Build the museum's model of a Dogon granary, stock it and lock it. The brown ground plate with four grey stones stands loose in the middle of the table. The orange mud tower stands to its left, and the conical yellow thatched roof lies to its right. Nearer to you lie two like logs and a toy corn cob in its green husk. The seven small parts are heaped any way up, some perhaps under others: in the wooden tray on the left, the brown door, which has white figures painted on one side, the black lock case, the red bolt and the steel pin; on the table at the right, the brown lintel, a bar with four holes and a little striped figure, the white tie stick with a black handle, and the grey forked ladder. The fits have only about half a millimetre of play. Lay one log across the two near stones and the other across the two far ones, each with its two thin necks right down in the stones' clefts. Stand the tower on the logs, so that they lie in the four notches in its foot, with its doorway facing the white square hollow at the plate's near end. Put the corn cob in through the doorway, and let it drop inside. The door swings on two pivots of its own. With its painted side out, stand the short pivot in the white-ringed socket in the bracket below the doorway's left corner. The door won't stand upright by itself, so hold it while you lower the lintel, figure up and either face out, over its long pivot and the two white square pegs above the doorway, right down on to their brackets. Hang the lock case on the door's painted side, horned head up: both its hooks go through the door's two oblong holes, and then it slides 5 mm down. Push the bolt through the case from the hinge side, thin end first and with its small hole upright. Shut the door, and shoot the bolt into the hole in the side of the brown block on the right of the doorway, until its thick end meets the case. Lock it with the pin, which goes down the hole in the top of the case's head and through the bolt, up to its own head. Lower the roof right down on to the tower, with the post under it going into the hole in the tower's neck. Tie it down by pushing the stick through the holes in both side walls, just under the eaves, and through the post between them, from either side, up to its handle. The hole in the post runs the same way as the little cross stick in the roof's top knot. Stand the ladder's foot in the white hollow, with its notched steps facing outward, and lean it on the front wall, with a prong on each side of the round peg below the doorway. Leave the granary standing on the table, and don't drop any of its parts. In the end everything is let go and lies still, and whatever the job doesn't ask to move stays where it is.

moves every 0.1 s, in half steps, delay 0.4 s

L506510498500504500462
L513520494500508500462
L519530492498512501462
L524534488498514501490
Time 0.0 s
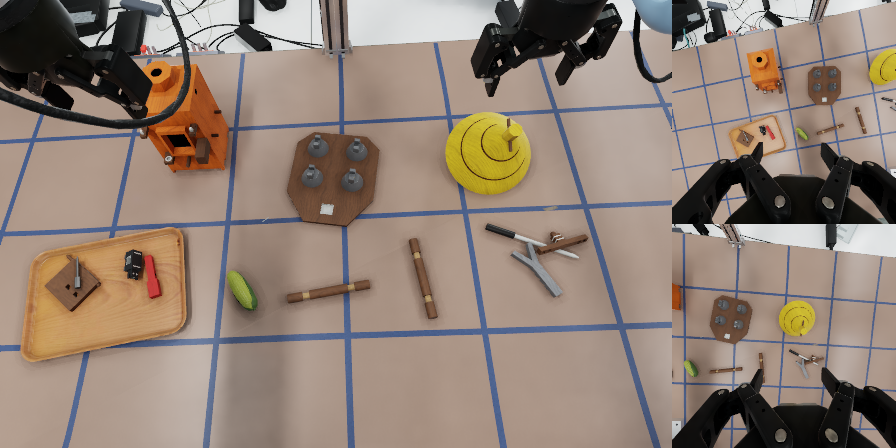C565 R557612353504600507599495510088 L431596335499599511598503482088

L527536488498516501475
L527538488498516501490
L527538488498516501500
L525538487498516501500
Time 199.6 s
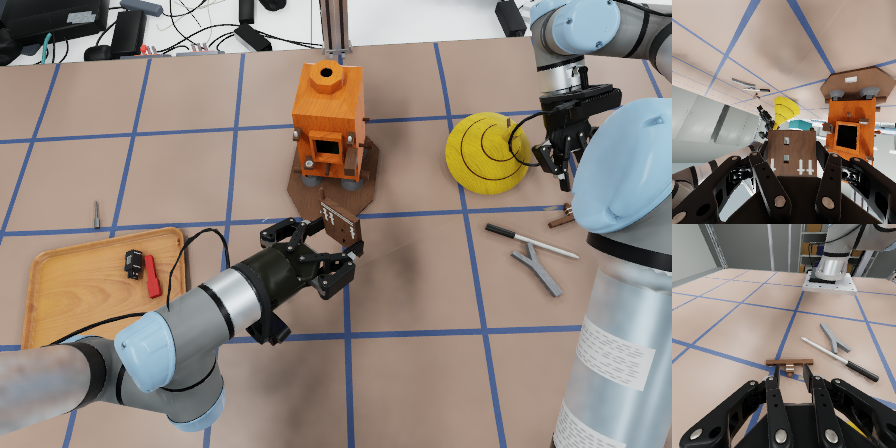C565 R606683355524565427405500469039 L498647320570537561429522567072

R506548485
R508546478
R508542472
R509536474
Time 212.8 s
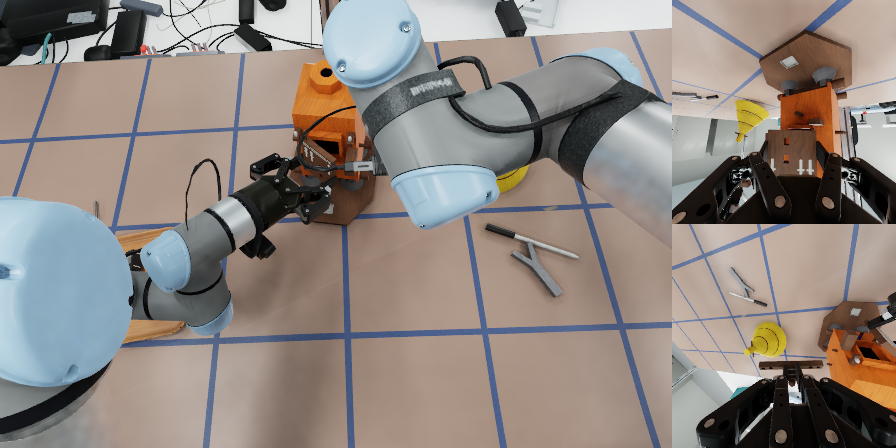C565 R527630354529588539404526513016 L488661358565533568428501569072

R460490508511500507490
R460492508511498507490
R458492506509498508490
R454492507509498508490
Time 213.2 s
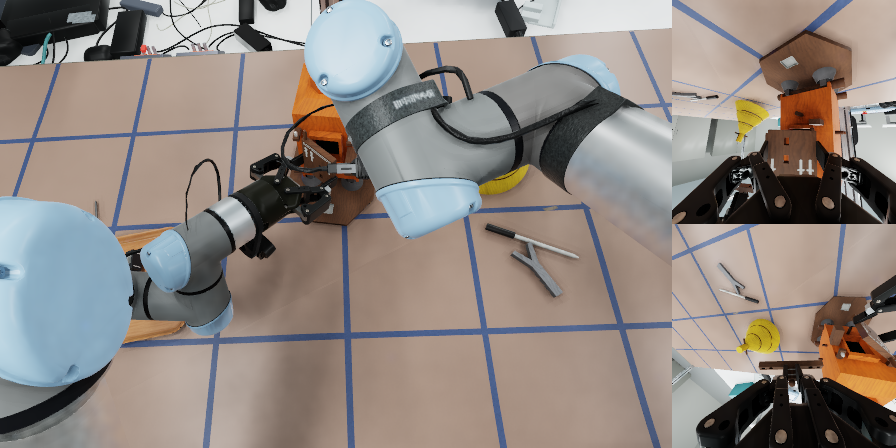C565 R522629355527586543404522514016 L488661358565533568428501569072

R451492507511500509490
R448492507511500509490
R447492508512500508490
R447492508512500508490
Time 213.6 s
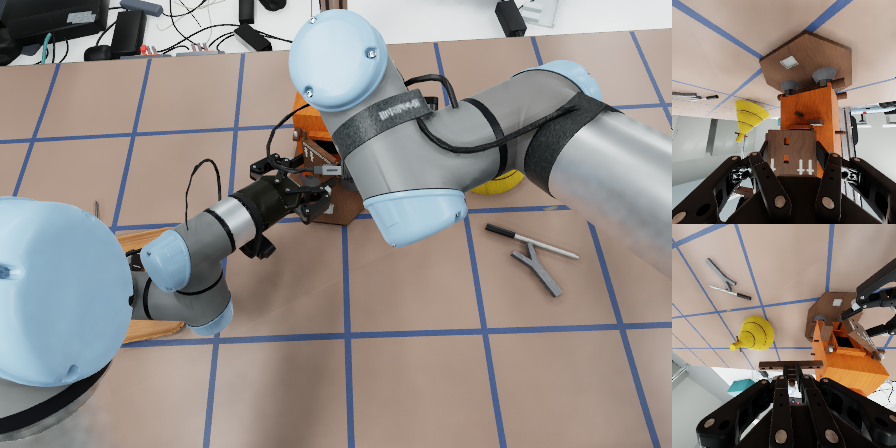C565 R517628356524585547403519515016 L488661358565533568428501569072

R447492508512498508490
R458492506509498508490
R460492505509498508490
R459494503509500508490
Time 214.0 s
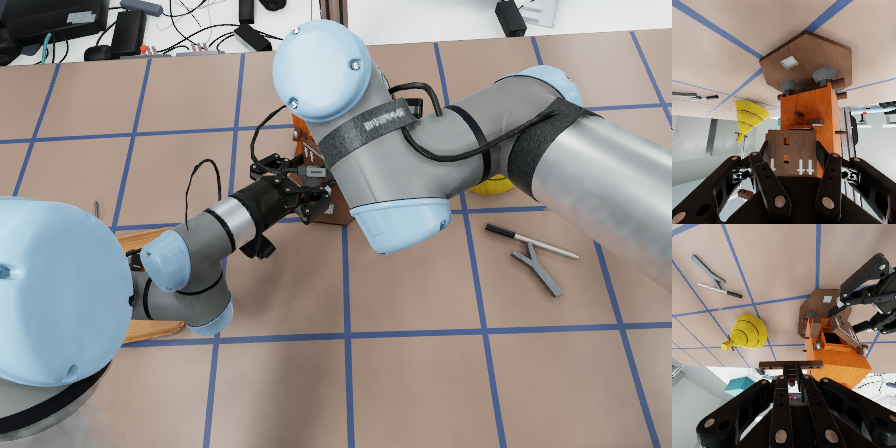C565 R511628356521584551402515515016 L488661358565533568428501569072

R454494504509500508490
R450494505509500508490
R449494504509498508490
R447494505511498509490
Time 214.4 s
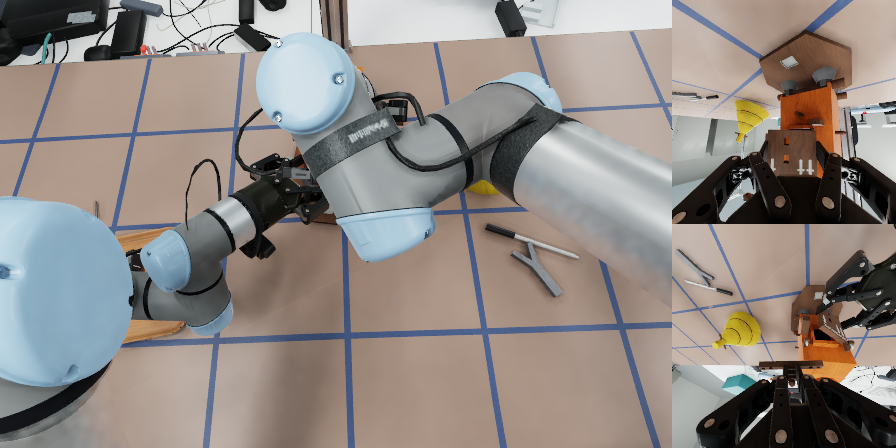C565 R506628357518582554402512515016 L488661358565533568428501569072

R449494504511498509490
R451496504509498511490
R459496503506500508490
R465502505505500506490
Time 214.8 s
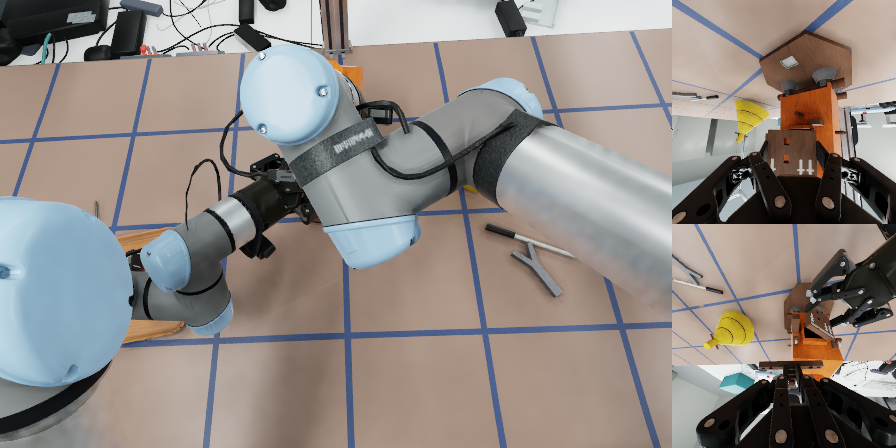C565 R501627358516581557402508515016 L488661358565533568428501569072

R472508507504500505490
R476514509504500505490
R482516510
R485516510
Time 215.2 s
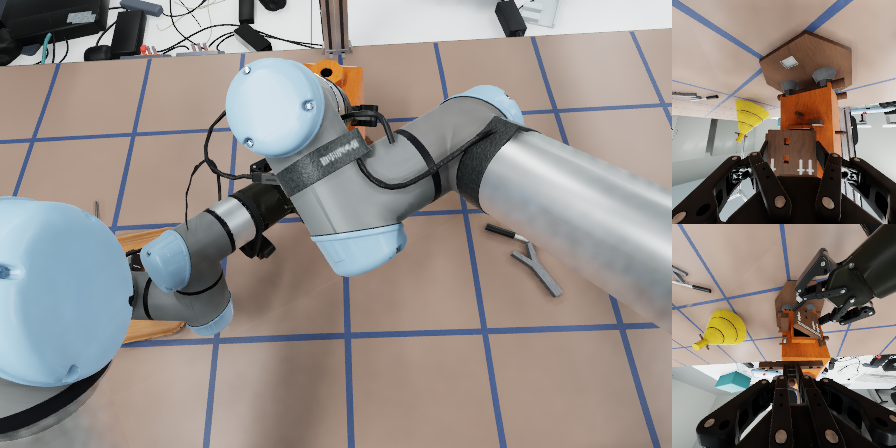C565 R495627358513579560401504515016 L488661358565533568428501569072

R486516509503500503490
R486516509
R488514507
R488512507503498503490
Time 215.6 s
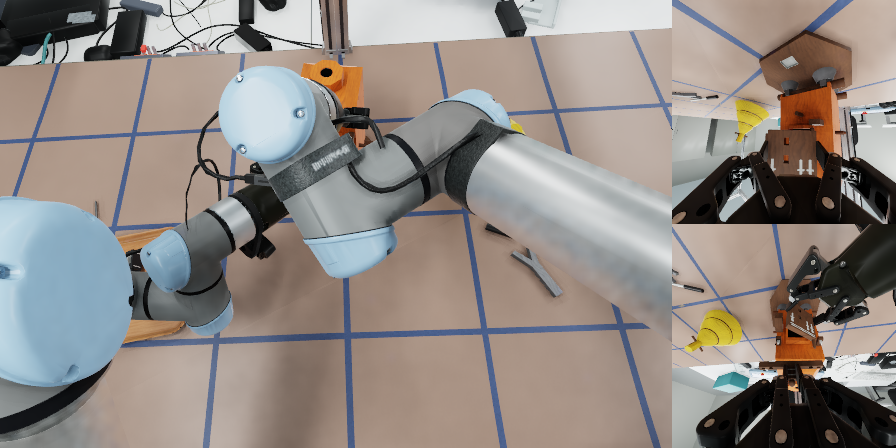C565 R493629359512578561401503515016 L488661358565533568428501569072

R490510506
R491510505
R493510504
R493510504
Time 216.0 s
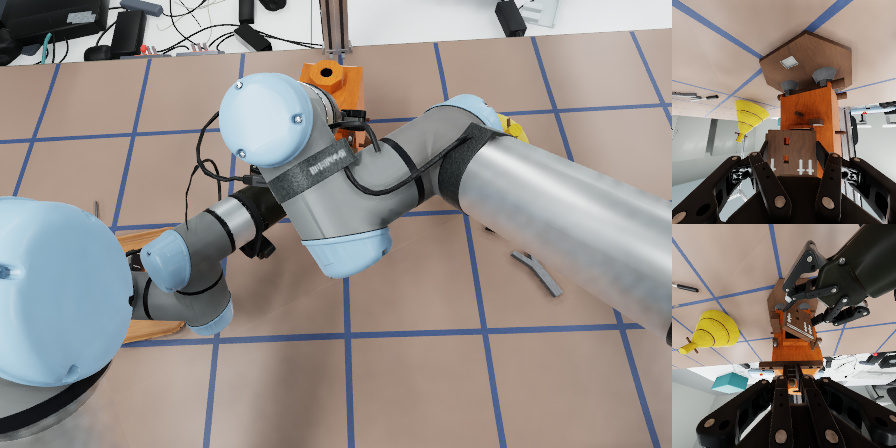C565 R491631360511578562401502515016 L488661358565533568428501569072

R493508504
R493508504
R493506504501500502490
R493504504
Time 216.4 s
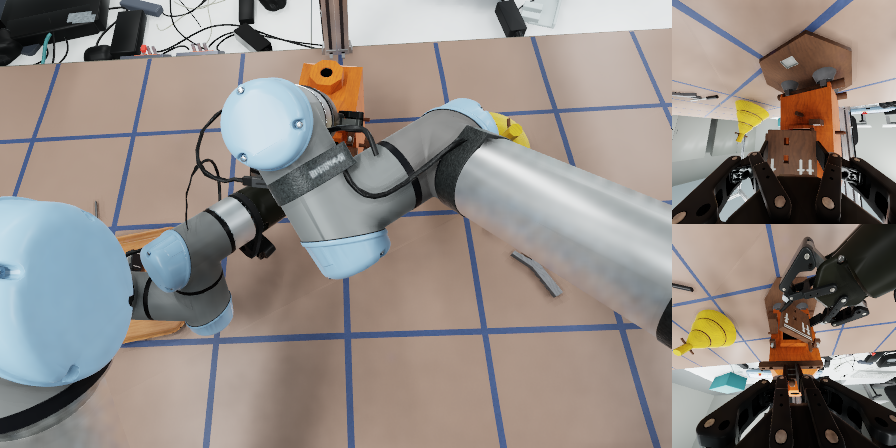C565 R490632361510578562401501515016 L488661358565533568428501569072

R493504504
R493504504
R494504502
R494504502
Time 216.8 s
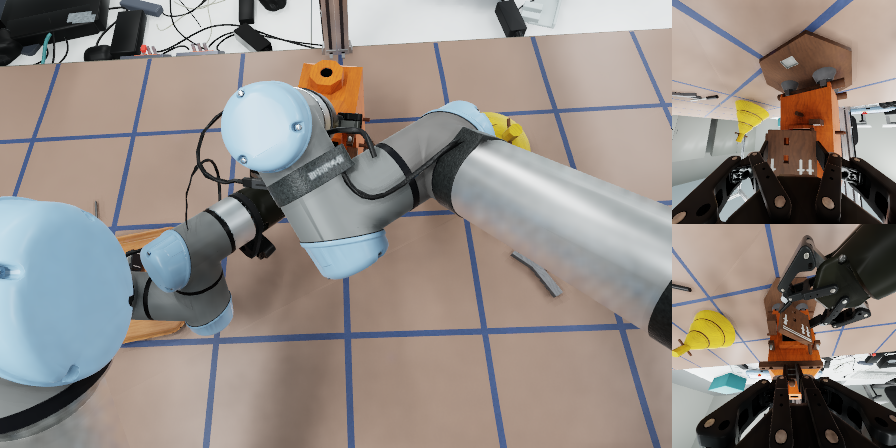C565 R490633361510578562401501514016 L488661358565533568428501569072

R494504502
R493504504503500503490
R494502502
R494500502
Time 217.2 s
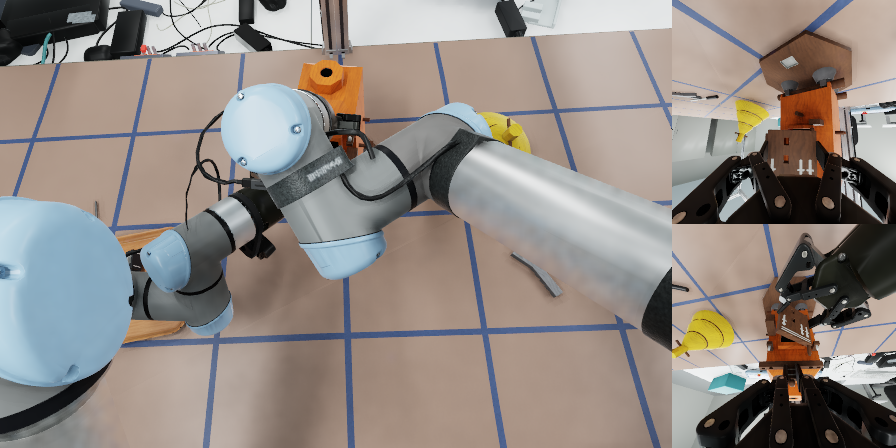C565 R490634362510577563401501514016 L488661358565533568428501569072

R496502501
hold
hold
hold
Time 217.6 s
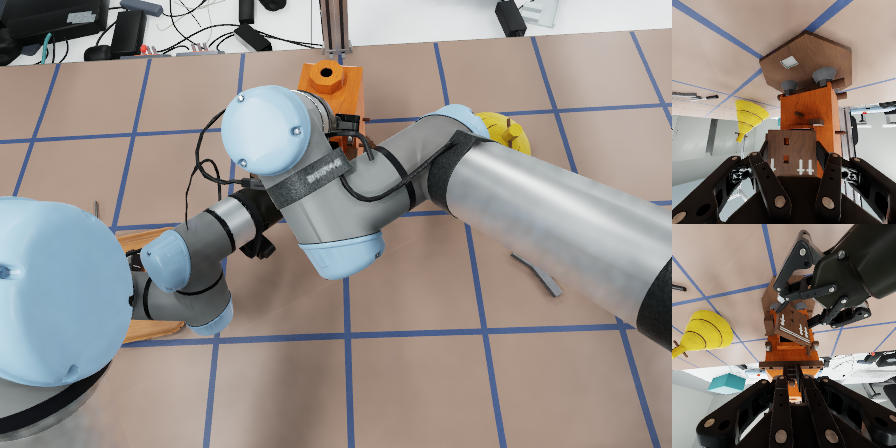C565 R489635362509577563401500515016 L488661358565533568428501569072

hold
hold
L500498500505500496490
L500498500508502494490
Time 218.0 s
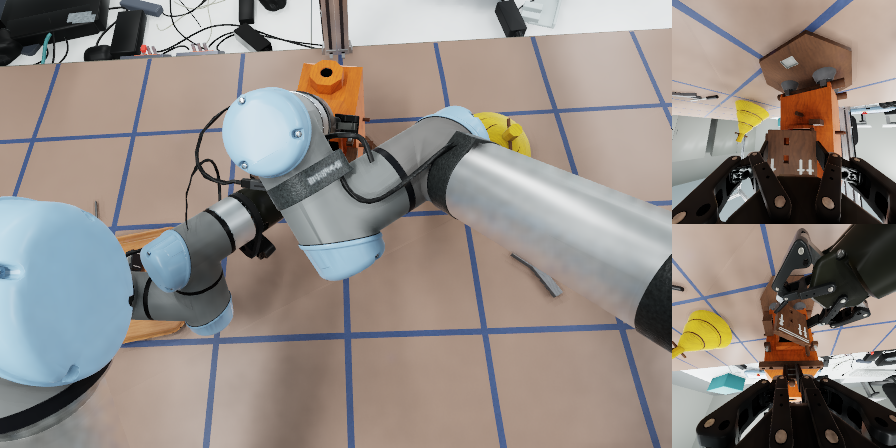C565 R489635362509577563401499515016 L488661358565533568428501569072

L499496498511502491490
L497496500513502487490
L497496500509502489490
L498498501508500494490
hold
L501500504
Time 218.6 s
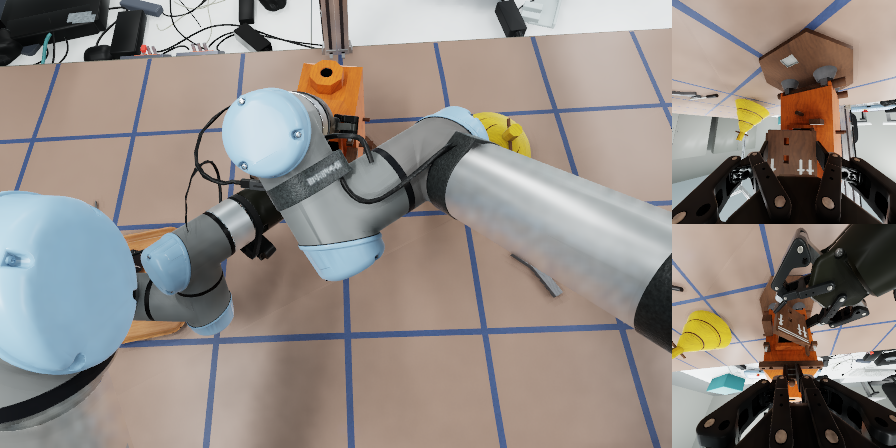C565 R489635362508577563401499514016 L488661357566530569428500569072

L499500506
L501500507
L499500508
L499500508
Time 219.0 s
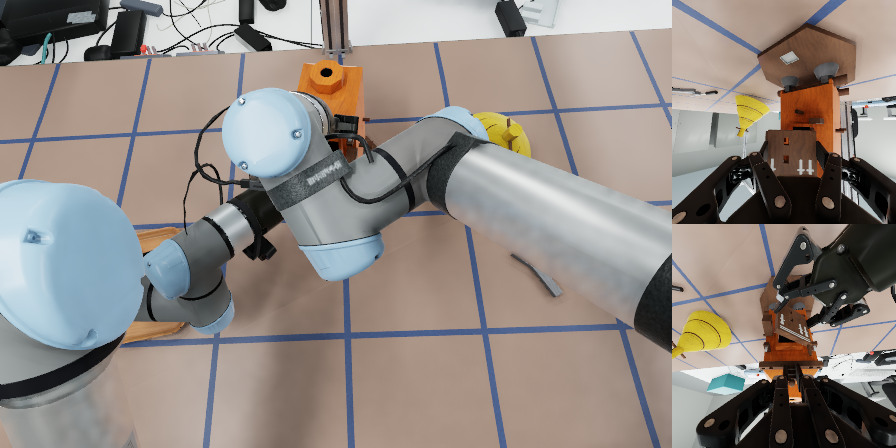C565 R489635362509577563401499514016 L488661357567526569428500570072

L499502508
L499502508
L499502508
L501502510
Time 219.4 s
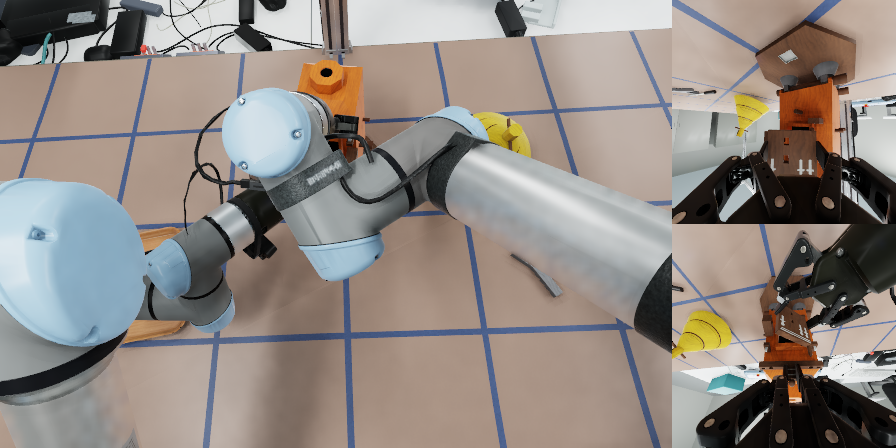C565 R489635362509577563401499514016 L488661358567525570428500570072

L501502510
L501502510
L501502507
L501502507
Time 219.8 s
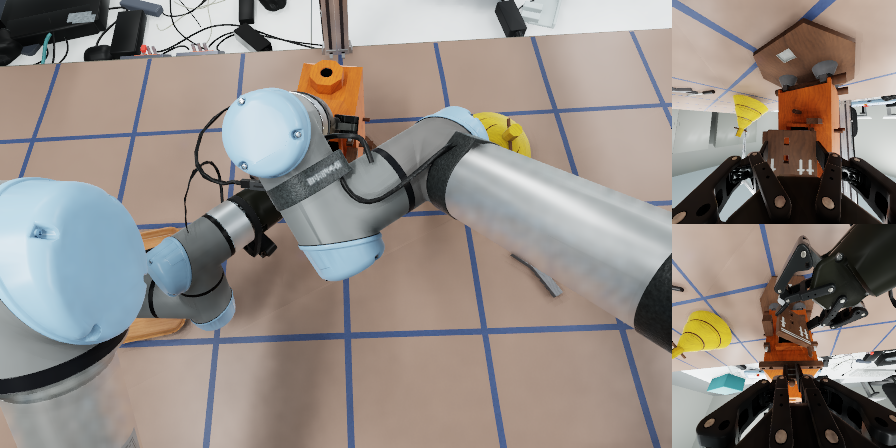C565 R489635362509577563401499515016 L488661359567525570428500569072

L499504506
L501504504
L500506503
L500508503
